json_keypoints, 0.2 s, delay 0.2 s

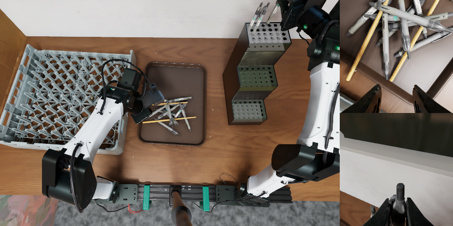R 524 -279 466, 89 41 -18, 42 -91 -1, 14. L 302 120 137, 16 -29 -94, -86 -52 2, 29. Camera 24 19 906, 34 1 -94, 2 -100 -1
{"right": {"points": [416.4, -328.8, 487.9, 516.5, -263.9, 466.1, 530.6, -294.7, 465.9]}, "left": {"points": [283.2, 154.4, 250.8, 280.8, 106.9, 137.9, 323.1, 132.4, 137.0]}}

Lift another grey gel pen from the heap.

{"right": {"points": [417.4, -328.7, 486.7, 520.2, -270.2, 464.4, 528.6, -288.4, 464.2]}, "left": {"points": [283.2, 154.4, 250.9, 280.5, 106.8, 138.0, 323.3, 132.6, 137.1]}}
